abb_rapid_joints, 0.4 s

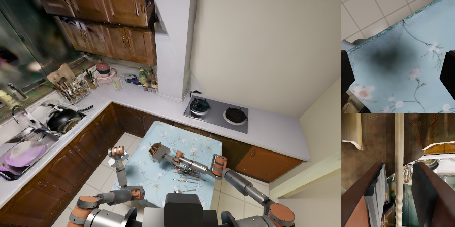R joints -32 106 19 -31 14 9 -140, 567 210 167, 57 73 -38, -78 62 2, 21. L joints -113 -106 73 -119 23 121 -26, 448 460 175, 24 1 -97, 65 -75 15, 72. Camera -71 32 1318, 69 3 -72, 3 -100 0
T_ROB_R: MoveAbsJ [-32.3,106.0,19.0,-30.9,14.4,9.4,-139.6], vmax, fine, tool0;
T_ROB_R: g_MoveTo 21.0;
T_ROB_L: MoveAbsJ [-113.1,-105.8,73.0,-119.0,23.1,121.0,-26.4], vmax, fine, tool0;
T_ROB_L: g_MoveTo 72.0;

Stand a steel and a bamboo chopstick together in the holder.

T_ROB_R: MoveAbsJ [-32.7,105.8,20.1,-31.1,15.9,9.3,-142.1], vmax, fine, tool0;
T_ROB_R: g_MoveTo 19.8;
